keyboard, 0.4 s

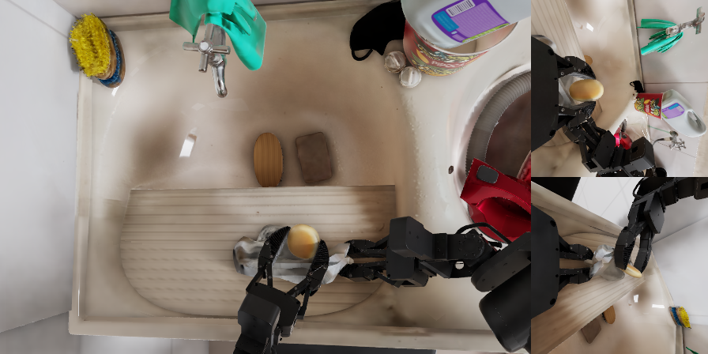R -10 866 -64, -84 53 -8, 11 32 94, 14. L -69 797 -26, 33 51 79, 93 -4 -36, 54. Camera 850, -16 98 10, 99 16 0

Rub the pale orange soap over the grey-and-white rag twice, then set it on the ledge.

R> x9 L> f7 x41
